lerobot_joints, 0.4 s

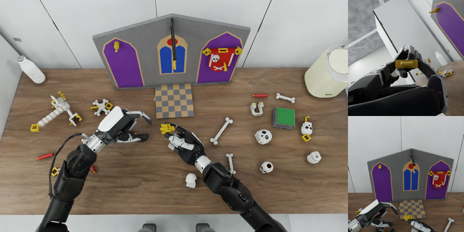R joints -14 -15 36 -15 74 20 -33, 424 22 123, 21 86 47, 86 7 -51, 39, tips -10 126 179, -7 185 173, -12 129 110, -34 125 105, -51 127 109. L joints -15 30 -15 -6 8 -8 -22, 425 91 125, -20 -89 -41, 73 -42 55, 36, tips 54 127 171, 49 184 164, 41 131 105, 62 128 97, 78 128 96. Camera 149 0 849, 41 0 -91, -1 -100 0
{"right_j1.pos": -13.9, "right_j2.pos": -14.8, "right_j3.pos": 36.4, "right_j4.pos": -14.5, "right_j5.pos": 73.5, "right_j6.pos": 19.8, "right_j7.pos": -33.4, "right_grip.pos": 39, "right_thumb_x.pos": -9.6, "right_thumb_y.pos": 125.7, "right_thumb_z.pos": 179.3, "right_index_x.pos": -7.1, "right_index_y.pos": 185.5, "right_index_z.pos": 173.4, "right_middle_x.pos": -12.3, "right_middle_y.pos": 129.0, "right_middle_z.pos": 110.4, "right_ring_x.pos": -34.1, "right_ring_y.pos": 125.3, "right_ring_z.pos": 105.0, "right_little_x.pos": -50.8, "right_little_y.pos": 127.0, "right_little_z.pos": 108.9, "left_j1.pos": -14.7, "left_j2.pos": 29.8, "left_j3.pos": -14.7, "left_j4.pos": -5.7, "left_j5.pos": 8.0, "left_j6.pos": -8.5, "left_j7.pos": -21.6, "left_grip.pos": 35, "left_thumb_x.pos": 53.9, "left_thumb_y.pos": 126.8, "left_thumb_z.pos": 170.5, "left_index_x.pos": 49.5, "left_index_y.pos": 184.4, "left_index_z.pos": 163.8, "left_middle_x.pos": 40.5, "left_middle_y.pos": 131.3, "left_middle_z.pos": 105.0, "left_ring_x.pos": 62.1, "left_ring_y.pos": 128.0, "left_ring_z.pos": 97.0, "left_little_x.pos": 77.9, "left_little_y.pos": 128.1, "left_little_z.pos": 95.8}

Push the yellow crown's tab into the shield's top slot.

{"right_j1.pos": -15.2, "right_j2.pos": -14.1, "right_j3.pos": 39.4, "right_j4.pos": -14.5, "right_j5.pos": 86.5, "right_j6.pos": 15.1, "right_j7.pos": -39.9, "right_grip.pos": 0, "right_thumb_x.pos": -9.7, "right_thumb_y.pos": 125.1, "right_thumb_z.pos": 179.4, "right_index_x.pos": -7.1, "right_index_y.pos": 185.4, "right_index_z.pos": 173.4, "right_middle_x.pos": -12.3, "right_middle_y.pos": 129.0, "right_middle_z.pos": 110.3, "right_ring_x.pos": -34.1, "right_ring_y.pos": 125.3, "right_ring_z.pos": 105.0, "right_little_x.pos": -50.8, "right_little_y.pos": 127.0, "right_little_z.pos": 108.9, "left_j1.pos": -15.0, "left_j2.pos": 30.8, "left_j3.pos": -16.1, "left_j4.pos": -5.7, "left_j5.pos": 7.3, "left_j6.pos": -8.3, "left_j7.pos": -20.2, "left_grip.pos": 33, "left_thumb_x.pos": 54.0, "left_thumb_y.pos": 126.6, "left_thumb_z.pos": 170.6, "left_index_x.pos": 49.5, "left_index_y.pos": 184.6, "left_index_z.pos": 163.9, "left_middle_x.pos": 40.5, "left_middle_y.pos": 131.3, "left_middle_z.pos": 105.0, "left_ring_x.pos": 62.1, "left_ring_y.pos": 128.0, "left_ring_z.pos": 97.0, "left_little_x.pos": 77.9, "left_little_y.pos": 128.1, "left_little_z.pos": 95.8}
